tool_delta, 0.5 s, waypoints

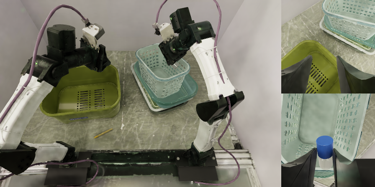R 159 546 512, -21 85 48, 74 -18 64, 27. L -130 485 452, 56 42 71, 79 -1 -62, 45. Camera 853, 3 86 51, 100 -4 0

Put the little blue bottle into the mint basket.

R512522500496505507473 L500500500500500500499
